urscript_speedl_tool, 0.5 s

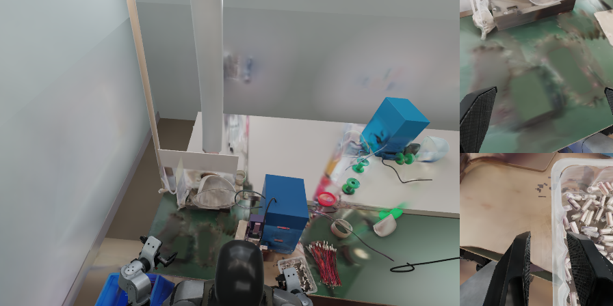R 240 1002 207, -16 74 65, 97 1 22, 26. L -213 858 283, 42 59 69, 87 -5 -49, 82. Camera 1047, 2 75 66, 100 -3 0

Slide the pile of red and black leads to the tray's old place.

speedl(in_tool([0.038, 0.011, -0.036, 0.06, -0.04, -0.08]), a=5) # right
rq_move(175) # right
speedl(in_tool([0.000, 0.000, 0.000, 0.00, 0.00, 0.00]), a=5) # left
rq_move(0) # left
